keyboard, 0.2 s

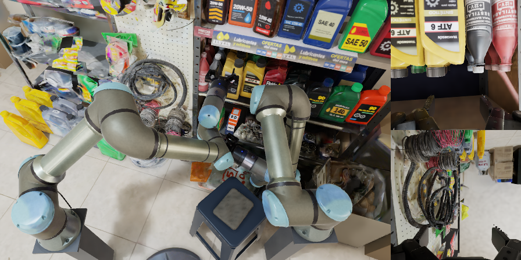R 78 1020 681, -84 -7 54, -54 -5 -84, 87. L 132 779 890, 27 8 96, -96 -5 27, 66. Camera 1635, 0 81 59, 100 0 0

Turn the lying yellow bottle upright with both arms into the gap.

L> a2 r1 s1
